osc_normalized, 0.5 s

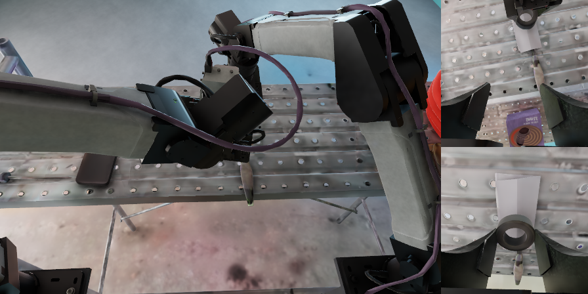R 431 -70 56, 35 3 -94, 3 -100 -2, 60. L 251 -8 154, 76 -14 -63, -19 -98 -1, 86. Camera -82 2 598, 58 -4 -81, -4 -100 1

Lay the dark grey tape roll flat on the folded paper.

[-0.001, -0.003, -0.068, 0.001, 0.001, -0.003, 0.58, 0.000, 0.000, 0.000, 0.000, 0.000, 0.000, -0.99]
